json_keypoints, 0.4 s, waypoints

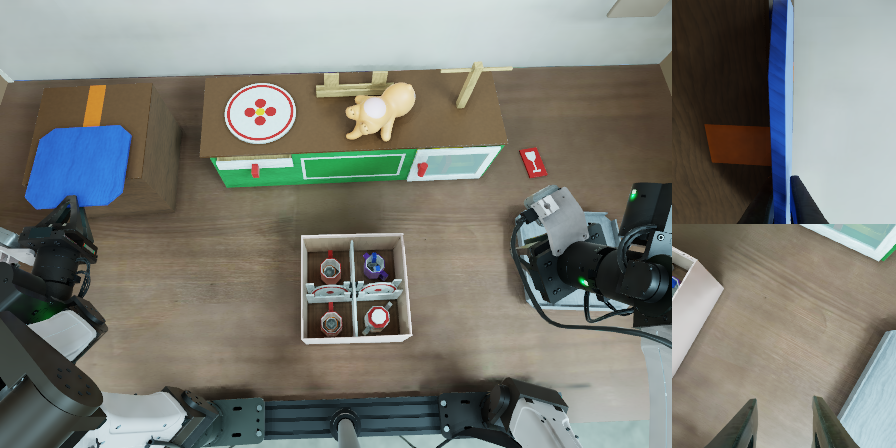R 228 -254 231, 45 23 -86, 45 -89 0, 23. L 348 456 170, 99 3 -10, 10 0 99, 5. Camera 68 28 791, 35 -1 -94, -3 -100 0
{"right": {"points": [173.7, -282.4, 333.9, 218.3, -235.4, 230.7, 237.6, -273.3, 230.5]}, "left": {"points": [229.2, 452.1, 182.6, 349.8, 456.1, 182.9, 347.2, 456.1, 157.7]}}

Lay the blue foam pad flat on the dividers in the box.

{"right": {"points": [173.8, -282.4, 333.7, 218.2, -235.1, 230.5, 237.6, -273.4, 230.2]}, "left": {"points": [225.8, 450.9, 209.1, 346.2, 454.2, 210.4, 344.7, 455.1, 190.5]}}
